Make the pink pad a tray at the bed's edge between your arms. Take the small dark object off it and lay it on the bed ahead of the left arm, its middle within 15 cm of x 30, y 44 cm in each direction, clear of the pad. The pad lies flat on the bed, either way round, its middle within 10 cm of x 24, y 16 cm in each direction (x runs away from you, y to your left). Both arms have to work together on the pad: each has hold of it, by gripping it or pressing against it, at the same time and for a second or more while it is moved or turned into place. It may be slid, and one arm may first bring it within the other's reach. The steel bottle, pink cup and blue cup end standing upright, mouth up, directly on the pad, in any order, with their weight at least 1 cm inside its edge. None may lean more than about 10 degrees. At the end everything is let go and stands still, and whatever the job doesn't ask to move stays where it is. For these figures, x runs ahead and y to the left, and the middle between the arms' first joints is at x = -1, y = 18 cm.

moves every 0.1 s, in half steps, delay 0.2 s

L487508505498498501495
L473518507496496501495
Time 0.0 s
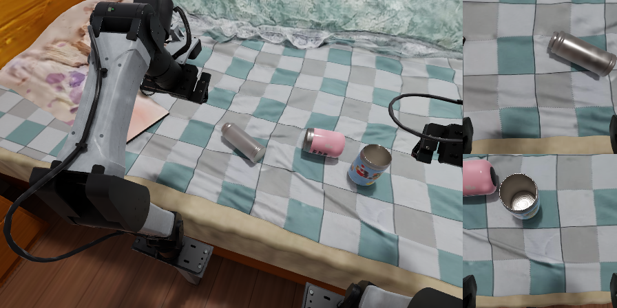C554 R597600322516588544594500466098 L470600368518588545594499466098

L436542518488490502500
L407562530484488503500
L386578537480486503500
L379584537477488501500
L375584536477490501500
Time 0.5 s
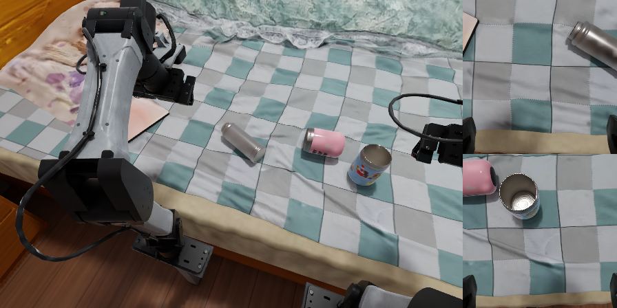C554 R597600322516588544594500466098 L458607371511591540597499475094

L374586539479490501500
L371586538479490501500
L369582538480488503500
L364574542481486506500
L357568547484484510500
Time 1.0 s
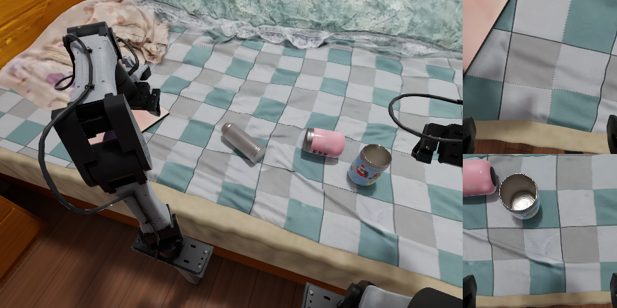C554 R597600322516588544594500466098 L431628378507597521599495490094

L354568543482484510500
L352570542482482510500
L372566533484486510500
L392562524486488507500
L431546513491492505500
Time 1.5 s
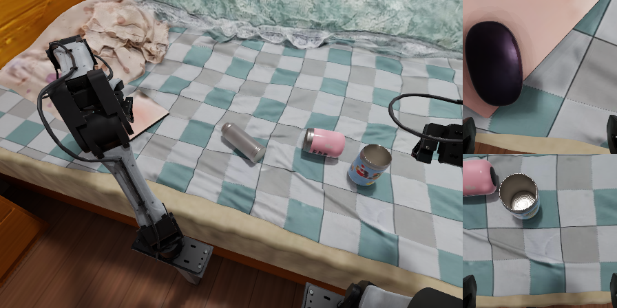C554 R597600322516588544594500466098 L404646388503600507600497504094

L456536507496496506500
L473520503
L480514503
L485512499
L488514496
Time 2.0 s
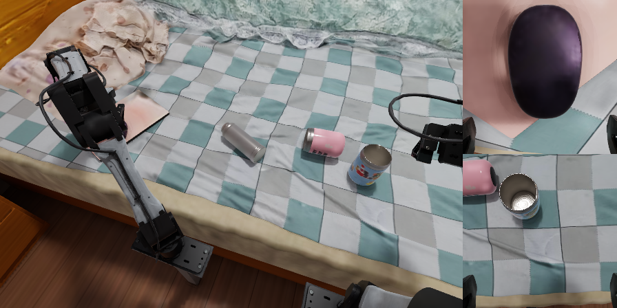C554 R597600322516588544594500466098 L394655391500600501600499508094

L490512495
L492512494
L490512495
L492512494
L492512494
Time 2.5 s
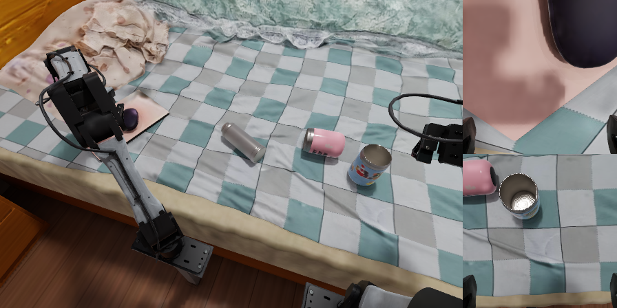C554 R597600322516588544594500466098 L394655391500600502600500508094

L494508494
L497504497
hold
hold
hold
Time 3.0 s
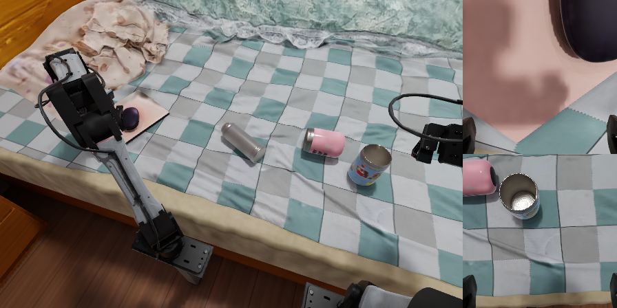C554 R597600322516588544594500466098 L393657390500600501600500509094

hold
L503498509503498501500
L506500517504498501500
L518500540511492501500
L530498562515488501500
L542496581517484501500
L554494598521482499500
L551490599525482500500
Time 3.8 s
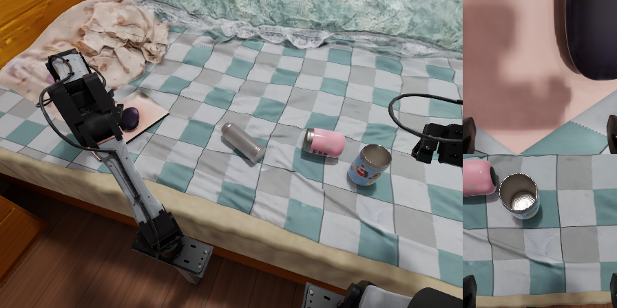C554 R597600322516588544594500466098 L394658396497600505599502513094

L545486588525480500500
L534496556518484498500
L527506531514488497500
L523532518507494496500
L521546512502496495500
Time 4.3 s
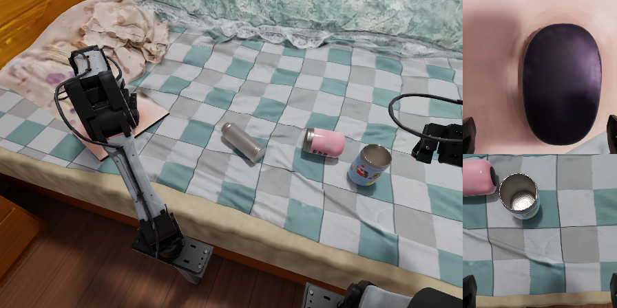C554 R597600322516588544594500466098 L399660409494598516598503520094

L515532520505498496500
L517532518502498493500
L518524515500500494500
L515512518
L513496519
